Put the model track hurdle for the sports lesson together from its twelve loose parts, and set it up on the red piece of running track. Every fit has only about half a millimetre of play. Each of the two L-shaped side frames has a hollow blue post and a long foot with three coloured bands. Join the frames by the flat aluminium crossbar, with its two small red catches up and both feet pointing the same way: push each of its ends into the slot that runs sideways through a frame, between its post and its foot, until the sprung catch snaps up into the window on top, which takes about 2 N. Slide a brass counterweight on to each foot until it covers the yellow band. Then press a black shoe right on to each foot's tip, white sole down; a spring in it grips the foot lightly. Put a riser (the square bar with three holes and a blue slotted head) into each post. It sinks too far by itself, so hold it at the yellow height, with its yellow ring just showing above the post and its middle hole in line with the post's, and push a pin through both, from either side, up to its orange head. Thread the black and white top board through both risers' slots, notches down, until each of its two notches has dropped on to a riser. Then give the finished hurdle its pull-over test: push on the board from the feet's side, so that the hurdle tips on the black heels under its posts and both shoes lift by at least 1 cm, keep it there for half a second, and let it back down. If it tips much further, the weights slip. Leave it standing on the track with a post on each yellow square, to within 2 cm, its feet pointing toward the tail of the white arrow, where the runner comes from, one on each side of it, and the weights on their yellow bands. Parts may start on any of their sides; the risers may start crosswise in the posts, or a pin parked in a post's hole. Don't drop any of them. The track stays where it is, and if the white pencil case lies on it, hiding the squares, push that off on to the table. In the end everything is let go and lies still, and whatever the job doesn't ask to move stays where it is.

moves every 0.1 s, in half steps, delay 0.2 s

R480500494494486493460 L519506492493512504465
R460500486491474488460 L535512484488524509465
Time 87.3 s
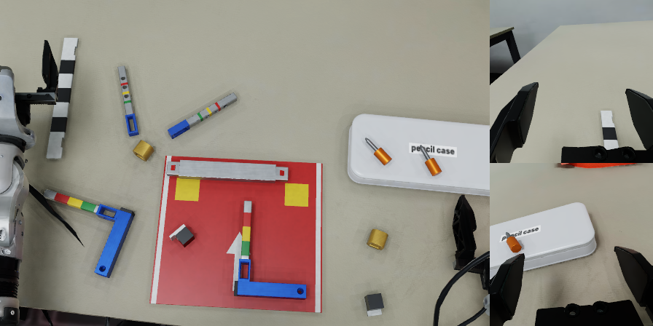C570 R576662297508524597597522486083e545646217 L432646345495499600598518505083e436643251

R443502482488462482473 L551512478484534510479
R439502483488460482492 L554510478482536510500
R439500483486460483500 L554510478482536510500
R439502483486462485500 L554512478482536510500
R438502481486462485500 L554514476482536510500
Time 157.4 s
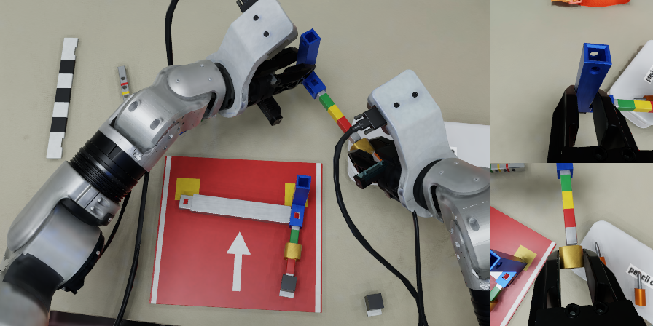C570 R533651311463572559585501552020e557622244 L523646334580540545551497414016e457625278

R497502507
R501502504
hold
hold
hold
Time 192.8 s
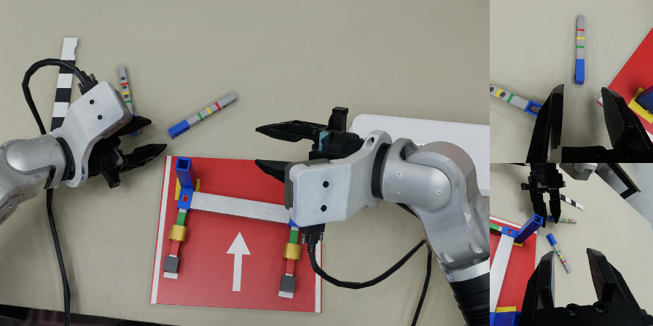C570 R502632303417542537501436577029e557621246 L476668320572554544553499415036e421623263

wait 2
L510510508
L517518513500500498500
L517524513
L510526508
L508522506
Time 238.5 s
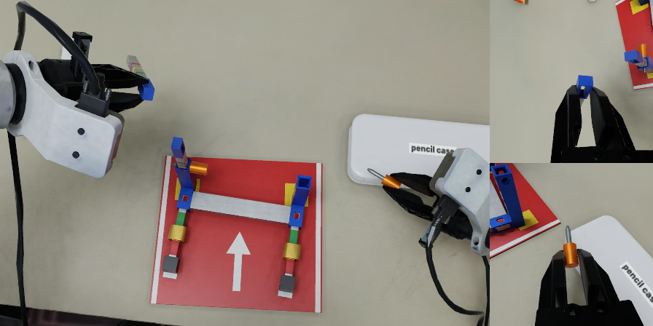C570 R541657303430548553555487583012e559627236 L478628313571563532476564427013e416596263

R483480496513478495490 L555486480466494469490e510528518
R483480496513478495490 L561482478463498473490
R483480496513478495490 L563482480462500478490
R483482496511478495490 L567486477459504483490
R483482496511478495490 L567490479458506487490
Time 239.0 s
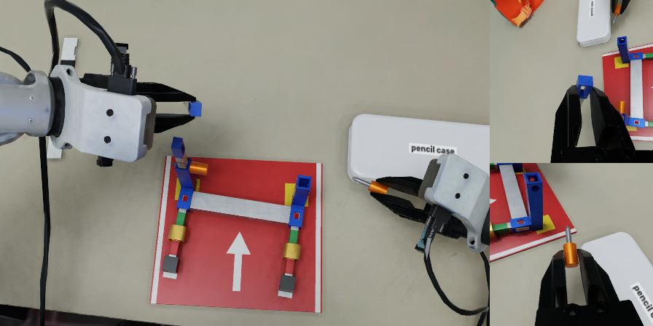C570 R537655300424548544541483590012e558627238 L492627307583552519491547412013e419601267

R481482496512478497490 L565496481457506491490
R481482496511478495490 L564498482457508493490
R487484499510486498490 L541498489470504496490
R490486500510488498490 L533496493475504497490
R488488501510488498490 L533494493477504497490
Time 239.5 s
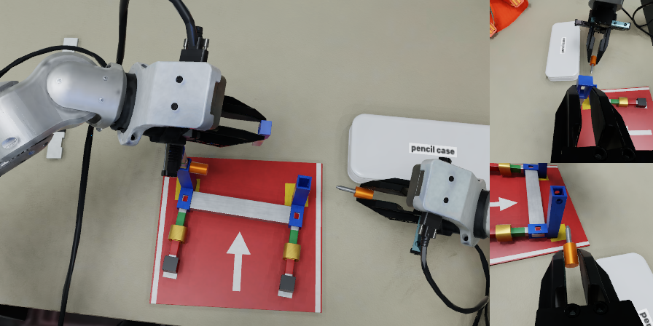C570 R532654298419548533526480594012e557627241 L508625300588547497487519403013e429605276

R488488501510488498490 L539492489476506495490
R490486502510490498490 L529492493481504496490
R491488506508494498490e504486507 L520496498487502497490
R492490508508496498490e505486505 L516498498491502498490
R494490510508498500490 L514500497493502497490
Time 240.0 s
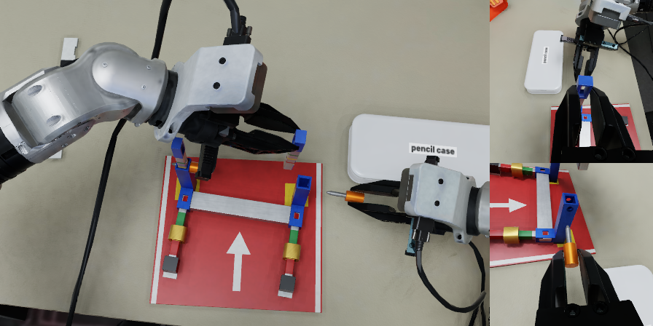C570 R529654297417548527519478596012e556627242 L515626297588545487483504401013e436606280

R494490510509500502490 L512500497493502497490
R494488512509500502490 L512498497493502495490
R492486510509500502490 L512498497493502495490
R492486510508500500490 L510496498495502495490
R498486509508500500490 L506492499
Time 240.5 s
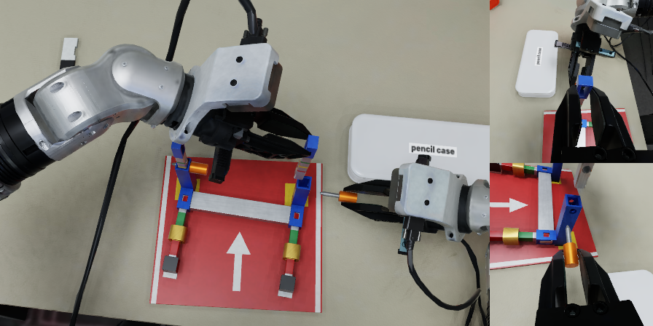C570 R527655297417549526517478596012e556626243 L518628296588544483482498402013e439608281

R503488505 L502490502
R505488505 L502490502
R503488505506500501490 L502490500
R503488505 L502488500
R503488505 L500490500
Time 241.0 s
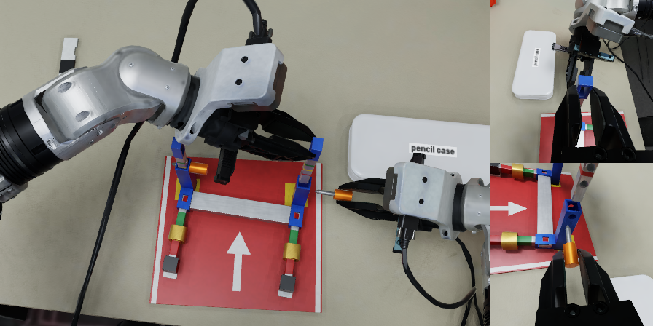C570 R526655298417549527517477596012e556626243 L519628296589543482482496402013e440608281

R503490505 L500490500
R501492504 L500492500
R500496502 L500496500
hold
hold
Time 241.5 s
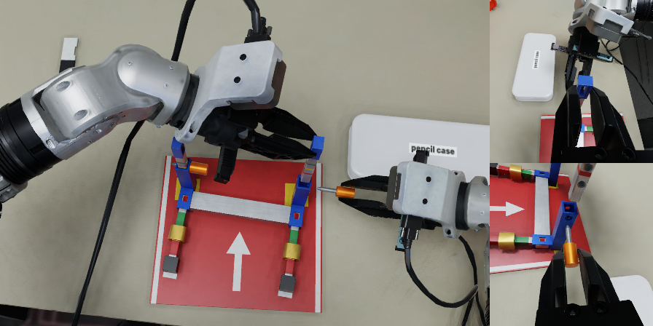C570 R527654298417548528517475595012e556626243 L519627296589542482482496402013e440608281

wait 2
L498506500
L496512501498500498490
L496518501
L497520503
L498518502
L498516500
L500516500498502500490
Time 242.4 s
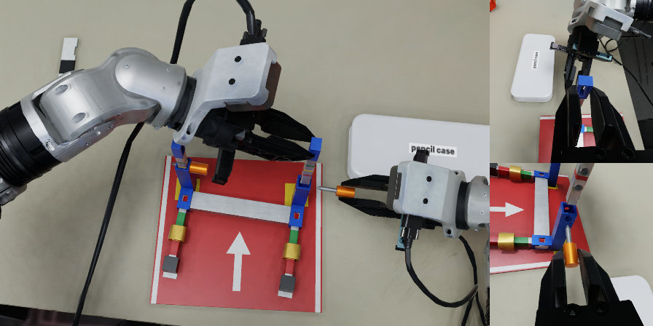C570 R527654298417548528517475595012e556626243 L519628296590540481481496402013e439609281

L500516500
L500516502
L500514500
L500512500
L500510500
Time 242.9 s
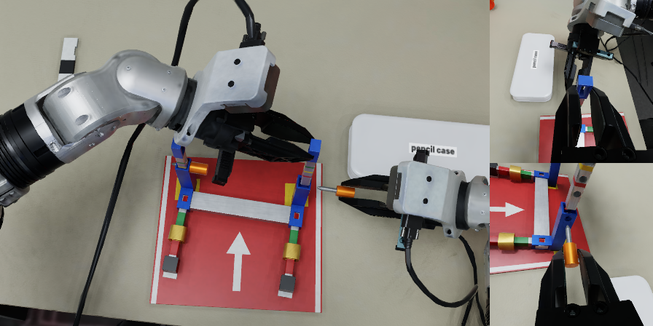C570 R527654298417548528517475595012e556626243 L519630296590539480480496402013e439610281

L500510500
L500510500
L498508498
L500504500
hold
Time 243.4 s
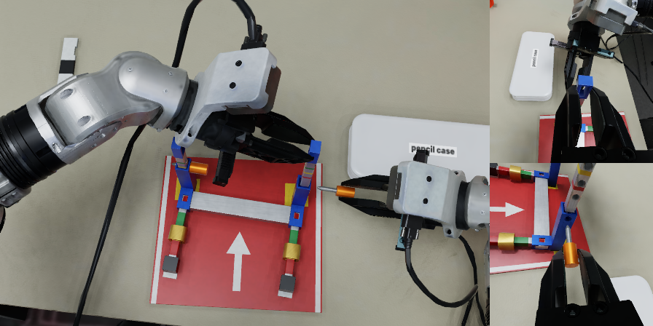C570 R527654298417548528517475595012e556626243 L519631296590540480480495402013e440611281

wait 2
L500506498
L498512498500498502490
L500518498
L499520496
L500516498
L500518498
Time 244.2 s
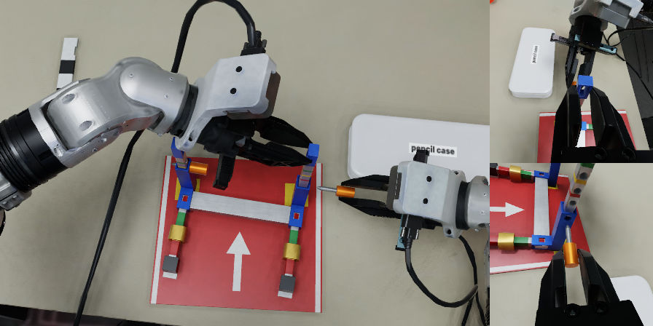C570 R527654298417548528517475595012e556626243 L519633296589541481481495402013e439612280

L500514500
L500514500
L498514500
L500516498
L500514498
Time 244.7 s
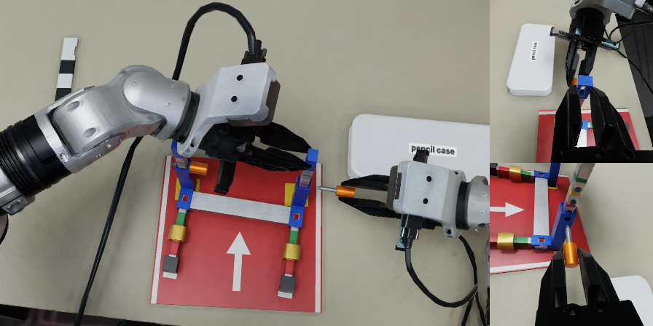C570 R527654298417548528517475595012e556626243 L519636296589541481481495402013e440613280

L500514500
L500516500
L500516500
L500514500
L500512500500500500490
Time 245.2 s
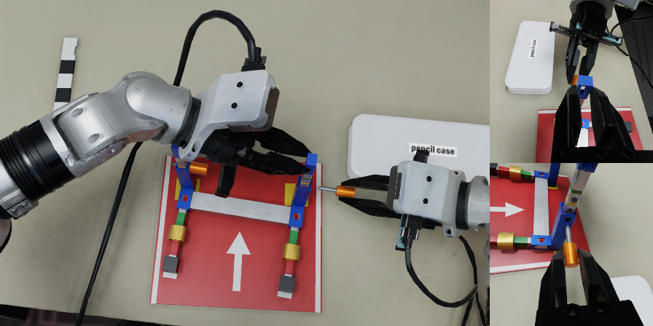C570 R527654298417548528517475595012e556626243 L519638296590540481481495402013e440615280

L500510498
L500508498
L500504498
hold
hold
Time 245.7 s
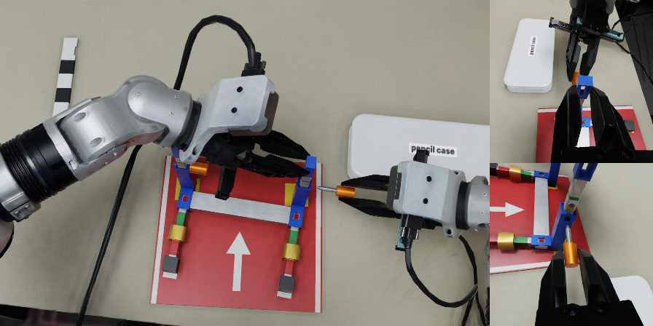C570 R527654298417548528517475595012e556626243 L519640296589540481481496402013e440616279

hold
R496498501
R492496502500502498490 L500502500
R490496502
R494502499
R491508498
R492508500
R494508499
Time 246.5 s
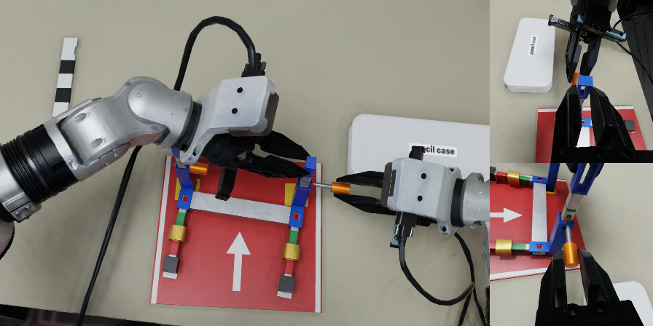C570 R525652299417547529518473595012e557625242 L519640296590540481481496402013e440616279

R496508499
R495506497
R495506497
R495506497
R495506497
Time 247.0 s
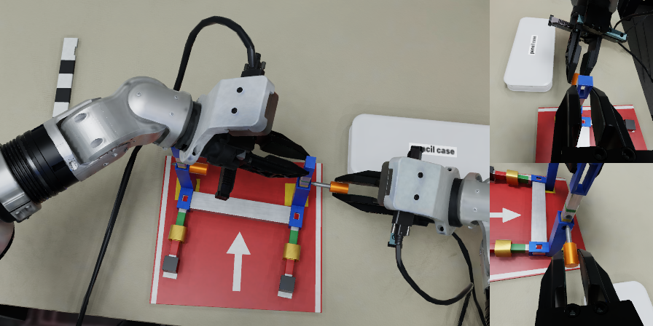C570 R525652299417548529518474595012e557625242 L519641296590540481481495402013e440616279

R495506497
R495504497
R498502498
R504498501
R504498501
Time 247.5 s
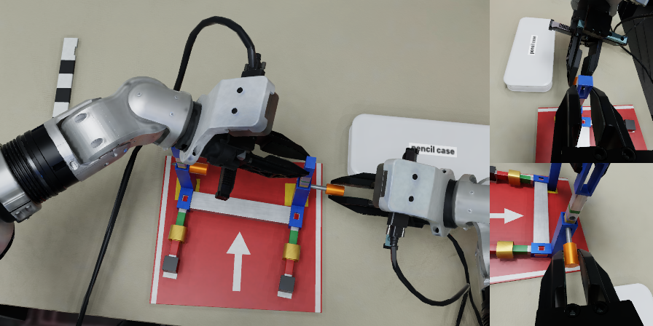C570 R524653299417548528518474595012e557626242 L519641296589540481481496402013e440616279

R504498501
R502498502
R502498502
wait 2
R496498501
R490498502500498498490 L502500500
R488498503
R484498503
R480496502 L502500498
R478496503
R476496503 L502498498500502500490
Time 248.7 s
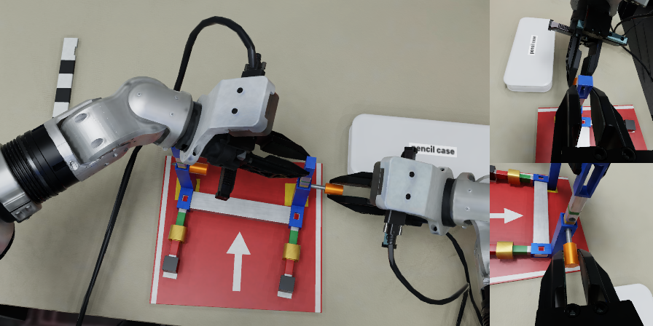C570 R523653299418550528518475595012e557625242 L519641296589540481481496402013e440616279

R478496503 L503498497
R476496503 L503496497
R482496504503498503490 L502496498500502498490
R484496503 L502496498
R492496502 L500498500
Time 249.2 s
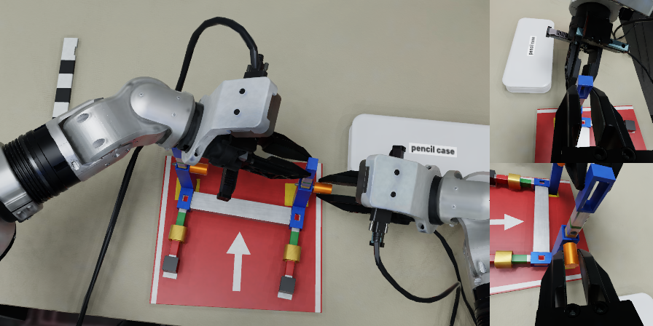C570 R520653299418550528517475595012e557626242 L519641296589540480480496402013e440616279

R496498501 L498500502500500500490
R496498501
R496498501
R496496501
R496498501
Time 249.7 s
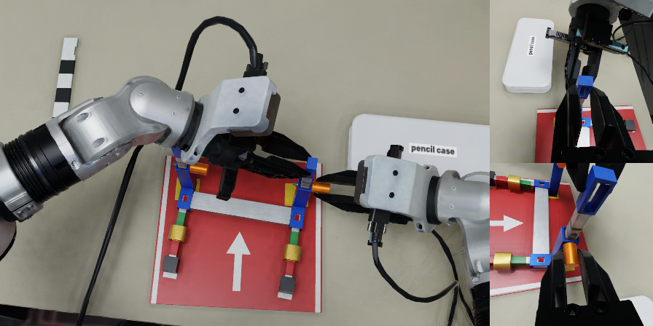C570 R520653300417549528517475595012e556626243 L519641296589540480480495402013e440616279

R496498501
R496498501
R496498501
R498498500
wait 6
R500498500500500500515 L500500500500500500515
R500500500500500500515 L500500500500500500515
R506492499500500498512 L484484503500500500512
R518490496 L470468505
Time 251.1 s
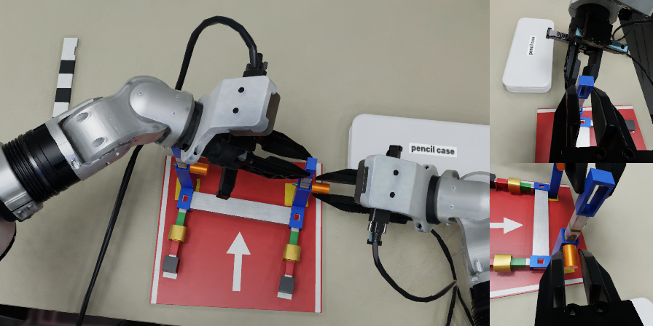C570 R519652300416547527517474595019e556626243 L519641296589540480480495402020e440616279

R521484493 L452458515500490500500
R521482493 L444456523500482500500
R518488496 L455468520498482500500
R516488497496502501500 L454476525498478500516
R516486497494502501500 L448480532496472501516
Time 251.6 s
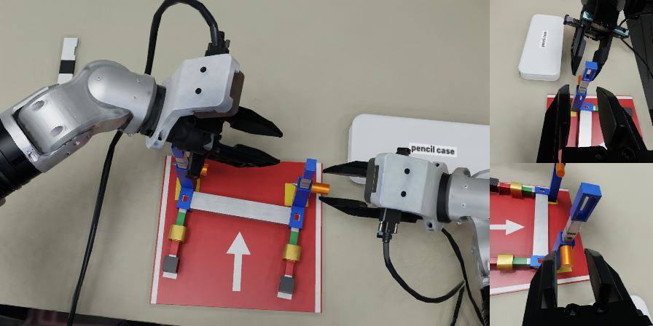C570 R521649299416548527516473595025e557624242 L510635300590543487487496401026e433612278

R516486497492504502500 L442482535498470502509
R512486499491502506500 L444480535498470500500
R506484499488502511500 L441480538498468502500
R506486501490502508500 L447482537498470502500
R504490499488502509500 L444482535498470502500
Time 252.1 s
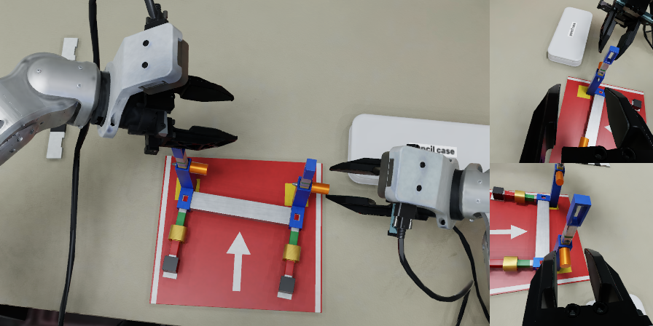C570 R522645299414545526517477596025e558623242 L499632308589545505508496400042e426608274

R502490502488502511500 L439484538497468503500
R502492502488502511500 L442484535498470502500
R502492502488502511500 L440486534497470503500
R500492502488500511500e500488510 L430488536497466503500
R500492502488500509500e500486510 L432488536497468503500
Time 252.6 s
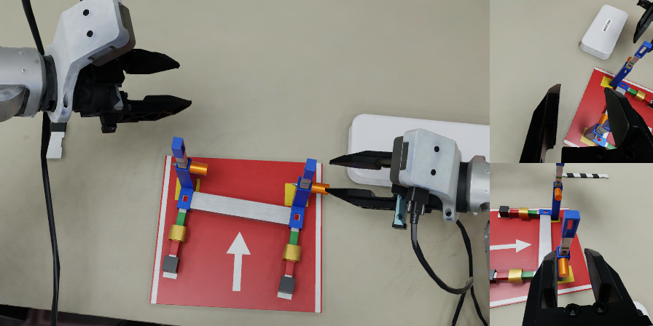C570 R522642299411539523518484597025e557623244 L487629316584548524530496405042e420603269

R502496500488500509500 L429490532497468503500
R502498498486502509500 L425492531495468503500
R500496500486502509500 L421492530495468503500
R498494500488500509500 L420494526495468503500
R498494500488500511500 L415498523493468506500
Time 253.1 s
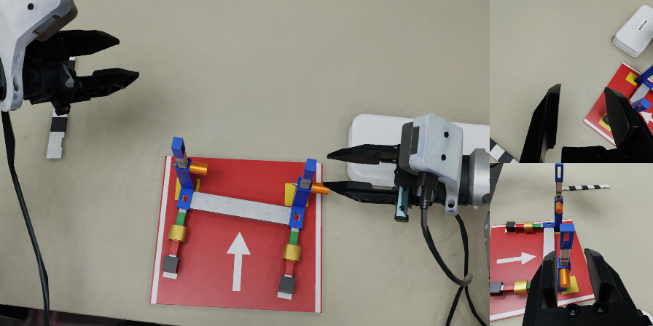C570 R521639300407532520519492598025e556621246 L473627323575552541551496414042e417600265

R500494500488500511500 L412498520493468506500
R502496502491502506500 L411506516491464506500
R504500501494502501500 L408516512489462507500e489496480
R506504499 L428514508491468504500e491502486
R506504499 L439524501491466506500
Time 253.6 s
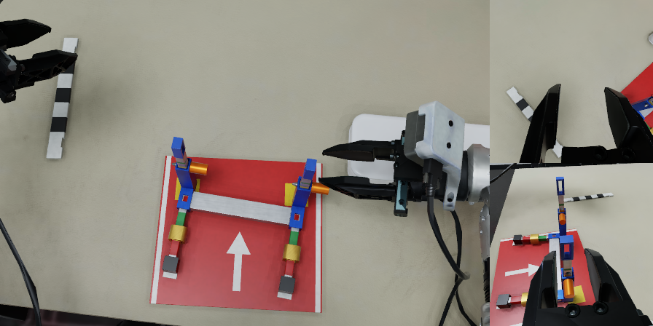C570 R519637300405526518518498598025e555621247 L455628328561558554569495428042e414597261

R506504499e504486501 L442534497490462508500
R506504499e506486501 L453554484483458508500
R504506499 L470564476483460508500
R502506500 L483546481489472505500
R502504502 L491546479491474504500
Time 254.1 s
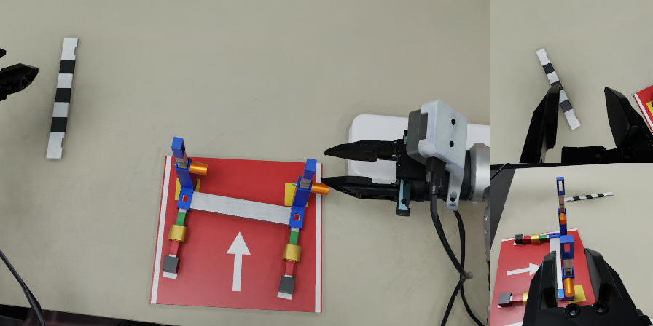C570 R520636300405526518518499598025e556620247 L443638328541567562587493450042e413597257

L493552479489470507500
L498556474487474505500
L500560473487474505500
L493564471485472507500
L497564470485474505500
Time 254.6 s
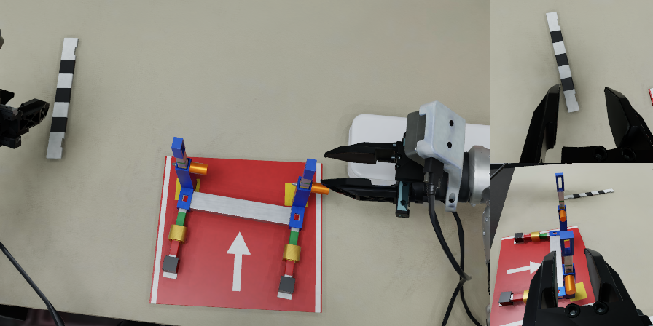C570 R520638300405527518519501598025e556620247 L442650323525574562595494469042e412600256

L496540480491482504500e499538496
L494534483493484504500e499538496
L493524487495486505500
L490520492497488507500
L493522489495490505500
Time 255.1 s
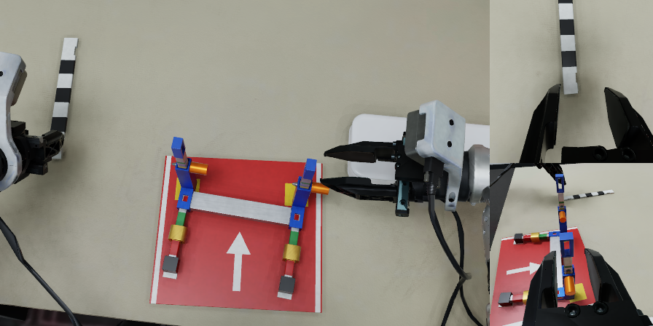C570 R520637300405527518519500598025e556619247 L442661319514580558599494484042e412608256

Re504488501 L493522489495490503500
Re504488501 L495522487495490503500e503530495
L495520489495492503500e505534493
R500504498 L494516491497494503500
L487510497497492507500
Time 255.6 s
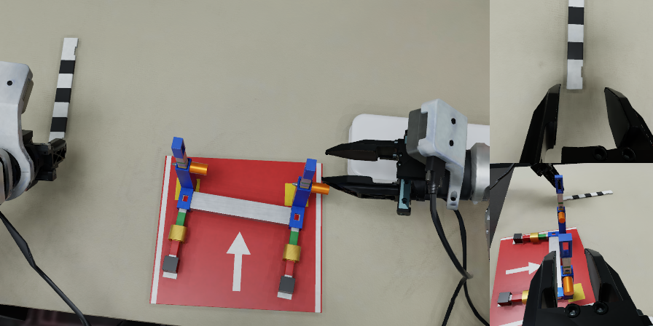C570 R520637300405527518519500598025e556618248 L442666317509582556600495492042e413612256

L488510494497494505500
L490508494
L492504494e501510494
L493504495e501510494
L491502498
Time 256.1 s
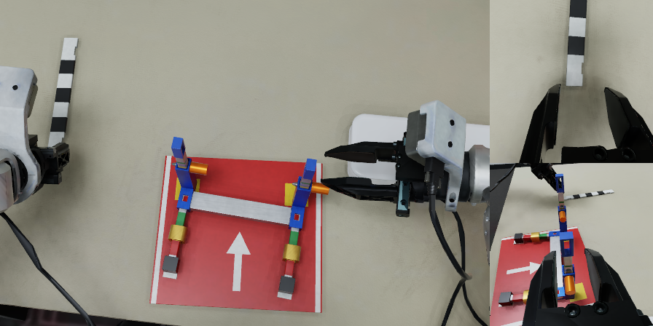C570 R520637300405527518519500598025e556618248 L442667316506583556600496495042e413616256

L487500499
L493502497
L498502498
hold
hold
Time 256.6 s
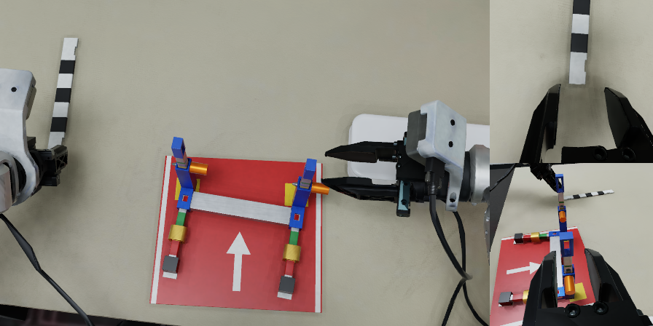C570 R520637300405527518519500598025e556618248 L441668316505583555600497495042e414617255

hold
R492502500 L498514502
R484502500 L495524507502498500500
R481504498 L494526508
R481508498 L496522509
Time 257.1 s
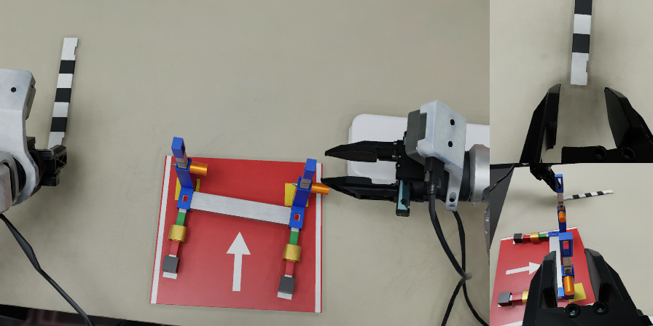C570 R520637300405527518519499598025e556618248 L441669316505583555600497496042e414617255

R484510500 L498520509e511522502
R482510500 L502518508e513524503
R481512498 L502514508
R483512498 L497510507
R484512500 L502512508
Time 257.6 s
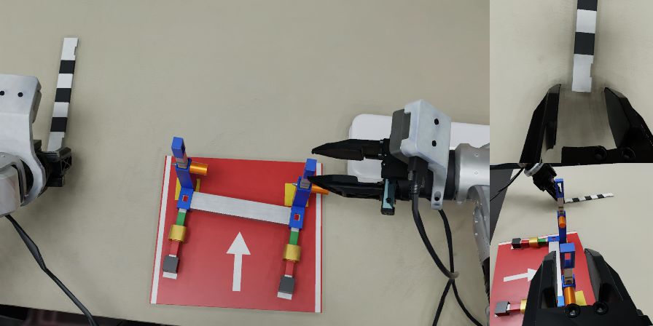C570 R516637301405526519519499598025e556618247 L441674318505583556600497496042e416622256

R487510499 L503508505
R489508498 L503506503
R493506497500498498475 L502502502500500500460
R495506497500498498475 L504502501500500500460
R497506497500498500488 L506500501500500500473
